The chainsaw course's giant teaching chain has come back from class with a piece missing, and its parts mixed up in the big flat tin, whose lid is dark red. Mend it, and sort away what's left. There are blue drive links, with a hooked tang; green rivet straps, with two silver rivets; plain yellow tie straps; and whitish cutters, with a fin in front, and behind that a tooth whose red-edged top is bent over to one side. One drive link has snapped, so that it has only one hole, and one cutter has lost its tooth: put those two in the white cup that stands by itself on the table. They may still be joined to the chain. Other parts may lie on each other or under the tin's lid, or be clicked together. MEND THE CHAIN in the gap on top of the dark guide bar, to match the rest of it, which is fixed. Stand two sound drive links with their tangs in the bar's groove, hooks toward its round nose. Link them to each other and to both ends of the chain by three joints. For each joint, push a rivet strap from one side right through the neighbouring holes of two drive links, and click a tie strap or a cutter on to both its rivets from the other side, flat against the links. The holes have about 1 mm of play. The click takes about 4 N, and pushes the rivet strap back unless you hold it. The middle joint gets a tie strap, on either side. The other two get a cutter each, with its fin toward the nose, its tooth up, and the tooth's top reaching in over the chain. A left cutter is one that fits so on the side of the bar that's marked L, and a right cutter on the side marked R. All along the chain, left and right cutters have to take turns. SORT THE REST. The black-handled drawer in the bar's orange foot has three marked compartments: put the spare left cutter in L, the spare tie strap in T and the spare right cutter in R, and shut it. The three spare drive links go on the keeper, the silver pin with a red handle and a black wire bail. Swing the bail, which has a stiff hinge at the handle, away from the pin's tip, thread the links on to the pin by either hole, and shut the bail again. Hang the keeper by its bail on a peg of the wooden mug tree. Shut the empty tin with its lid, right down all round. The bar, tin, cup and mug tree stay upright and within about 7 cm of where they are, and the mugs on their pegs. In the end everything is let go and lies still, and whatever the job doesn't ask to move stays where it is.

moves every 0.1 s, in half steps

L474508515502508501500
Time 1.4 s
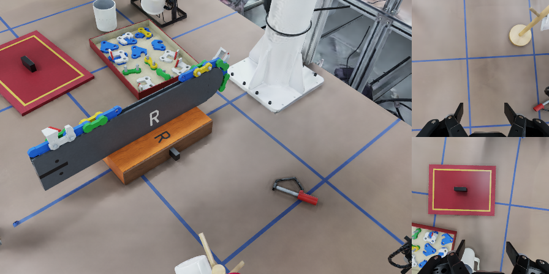C548 R364673562499600501427498568088 L601667311497600496438501579088

L415528555503530505500
L342556617508558512500
L286578685513582519500
L319568666512572516500
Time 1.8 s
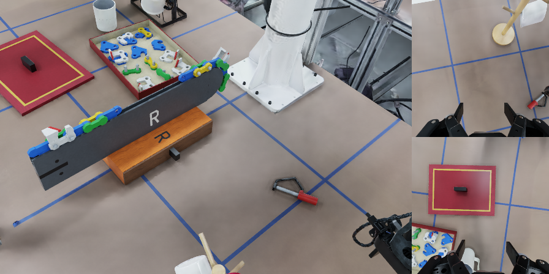C548 R364673562499600501427498568088 L589671319493600499450498587088

L323570691515574519500
L363556670515560516500
L402540627512544511500
L439526585508528507500
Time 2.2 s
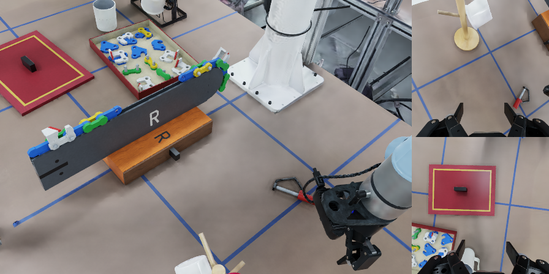C548 R364673562499600501427498568088 L568679341487599508479489597088

L466514548505516504500
L483506525503508503500
L492502512
L495502506
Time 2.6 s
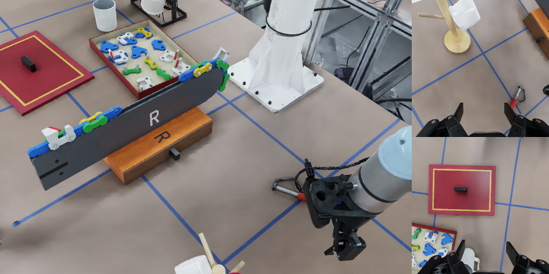C548 R364673562499600501427498568088 L565681346486598511484487598088

L497500503
hold
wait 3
L479510506499508502500
L419536533498530509500
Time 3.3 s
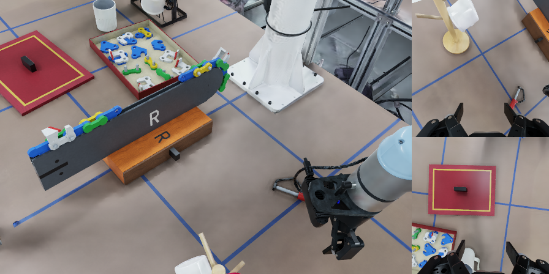C548 R364673562499600501427498568088 L563681346486598511486487598088

L333574582497560519500
L244610651498592533500
L276596639499582528500
L331572612499562523500
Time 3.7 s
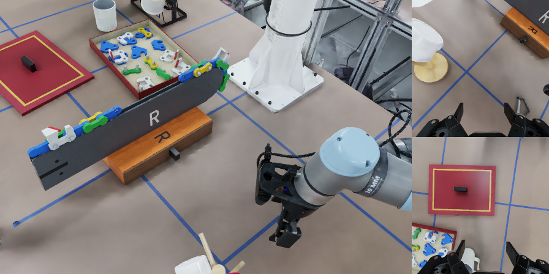C548 R364673562499600501427498568088 L540691359480597515517488598088

L302580667502574531500
L351560635502554523500
L296576715504576535500
L343558677505560528500
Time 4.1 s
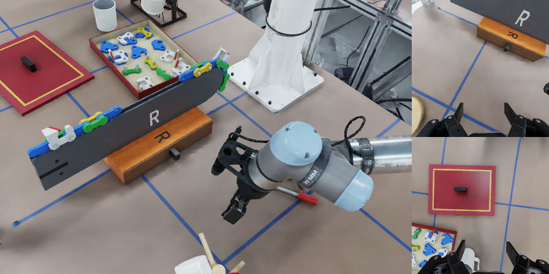C548 R364673562499600501427498568088 L519700377475594522543491590088

L316562738507572538500
L364544687505554528500
L362542714506556532500
L388532689506548527500
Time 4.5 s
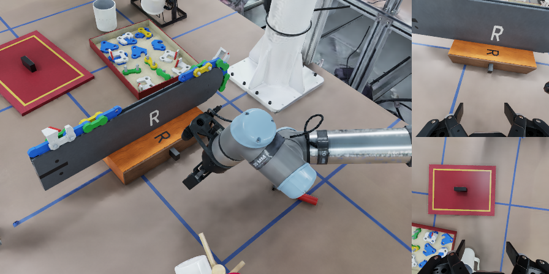C548 R364673562499600501427498568088 L500706402469590532566496575088

L418522643506534521500
L448512596504522514500
L472506553502512507500
L486504525502506504500
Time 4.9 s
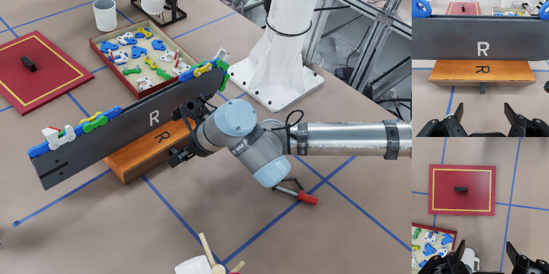C548 R364673562499600501427498568088 L493708415467587537574499567088

L494502513
L498502506
hold
hold
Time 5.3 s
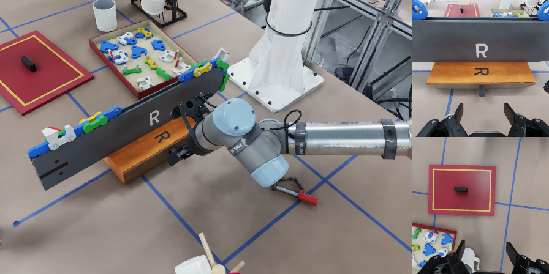C548 R364673562499600501427498568088 L492708417467586538575500566088

hold
hold
hold
L495506503498500499460
L488512508498500499460
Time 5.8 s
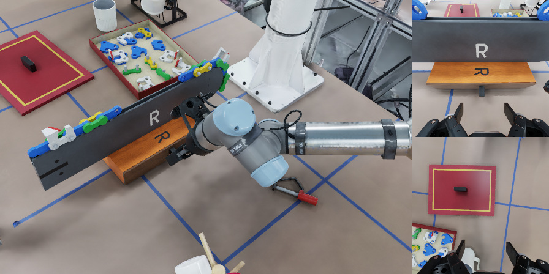C548 R364673562499600501427498568088 L492708417467586538575500566088

L481518513497500500460
L477524517
L477530520499498502460
L479534521500500500474
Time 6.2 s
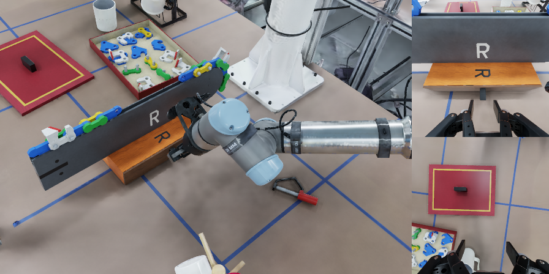C548 R364673562499600501427498568088 L489711418467587537575500566047

L484528515500500500486
L485526514500500500486
L489524512
L489522512
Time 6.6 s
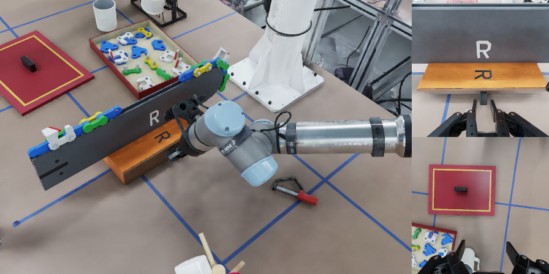C548 R364673562499600501427498568088 L488714420467587537575500566034

L491520511
L492518509
L492518509
L493514508
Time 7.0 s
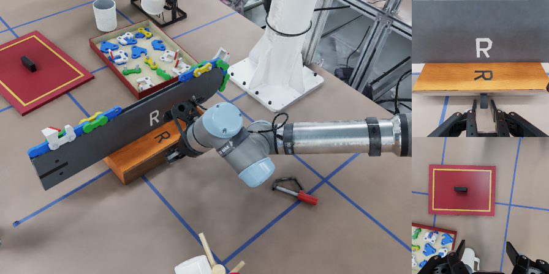C548 R364673562499600501427498568088 L487717421467587537575500566034

L495514506
L495510506
L496510505
L496506505
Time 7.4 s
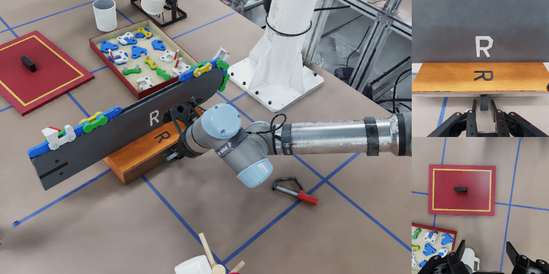C548 R364673562499600501427498568088 L486718422467587537575500566034

L497506503
L497504503
hold
L499500502500500500466
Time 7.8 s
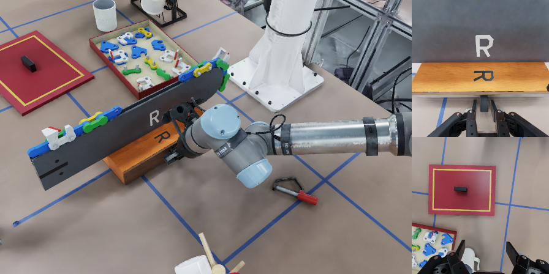C548 R364673562499600501427498568088 L486719422467587537575500566034

L499500502500500500466
L499500502500500500466
hold
L500500500500500500480
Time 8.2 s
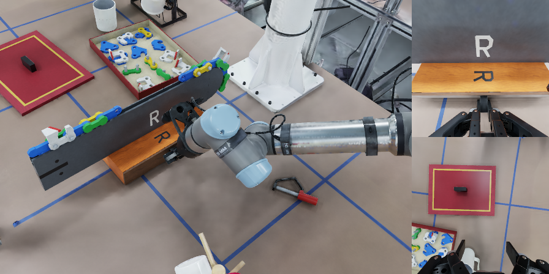C548 R364673562499600501427498568088 L486719422467587537575500566018

L505494497500500500483
L505494497500500500483
L505494497500500500483
L504494498
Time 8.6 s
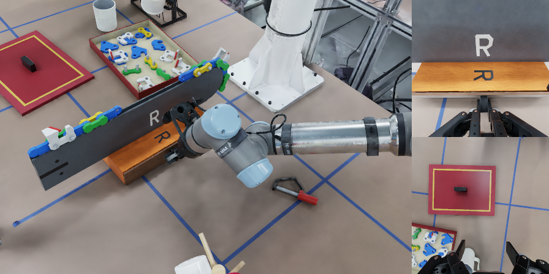C548 R364673562499600501427498568088 L486719422467587537575500567018

L503494500
L500494500
L500494500
L508494491
L516494482
L524494473
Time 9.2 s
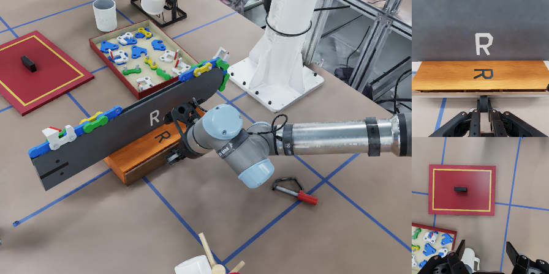C548 R364673562499600501427498568088 L487719421467587536574500567018

L529494467
L530494465
L530494465
L532494464
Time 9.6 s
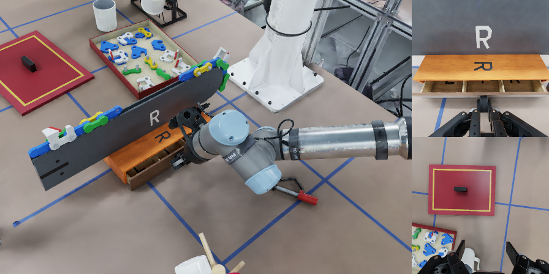C548 R364673562499600501427498568088 L491719417467587537574500567018

L532494464
L533494462
L532494464
L532494464
